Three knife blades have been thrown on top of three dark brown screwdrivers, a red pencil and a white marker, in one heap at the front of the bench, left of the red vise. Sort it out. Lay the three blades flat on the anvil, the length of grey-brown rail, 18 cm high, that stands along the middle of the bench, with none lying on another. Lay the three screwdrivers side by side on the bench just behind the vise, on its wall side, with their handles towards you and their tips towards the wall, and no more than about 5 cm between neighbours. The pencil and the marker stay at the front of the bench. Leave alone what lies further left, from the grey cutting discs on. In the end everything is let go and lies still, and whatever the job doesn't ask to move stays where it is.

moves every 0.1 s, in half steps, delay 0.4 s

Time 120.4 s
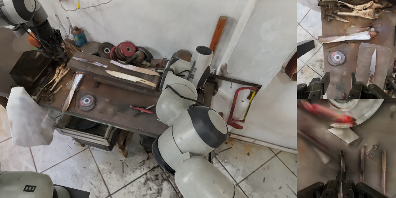C557 R562737407501600502596499471006e528626299 L401665416513599497526500597043e401573302

R498496500500500502526
R498496500500500502526
R498496500500500502526
R498498500500500502515
hold
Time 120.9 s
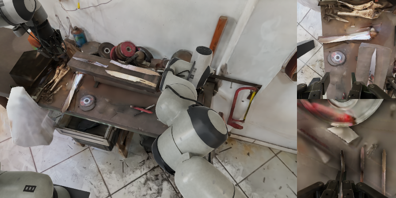C557 R562737407501600502596499471006e528626298 L401665416513599497526500597043e401573302

hold
hold
hold
hold
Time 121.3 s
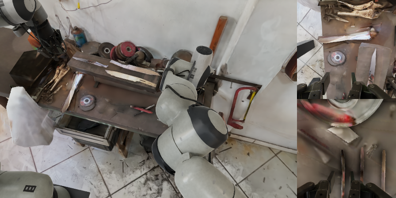C557 R562736407501600502596500471032e528625298 L401665416513599497526500597043e401573302

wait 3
R498490500
R500480500
R500450500
R502422498
R503390493
R506368487
R505358479497498494500
R504358473497498492500
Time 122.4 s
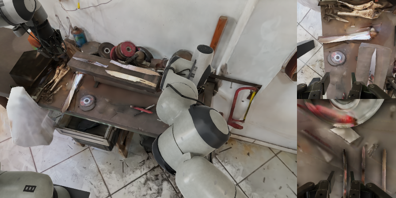C557 R561732407499600502595502470032e529622297 L401665416513599497526500597043e401573302

R504360469497500492500
R503364467497502490500
R505380467497502490500e490454459
R506392469497502490500e491462463
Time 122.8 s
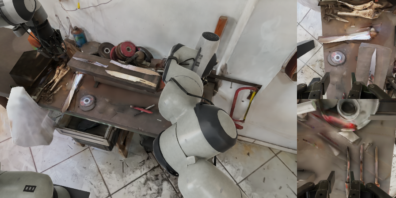C557 R560715408497600503596504471032e529615294 L401665416513599497526500597043e401573302

R511432476497502490500
R514464484496502488500
R517490490496502488500
R519500493496504486500
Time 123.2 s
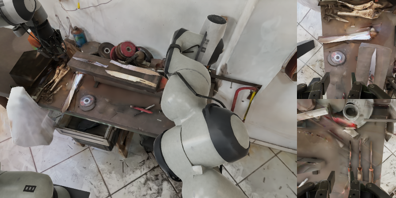C557 R558695404495600503596505472032e529606289 L401665416513599497526500597043e401573302

R520500495496504486500
R518498495496502486500
R512498498498502488500
R508496501499500492500
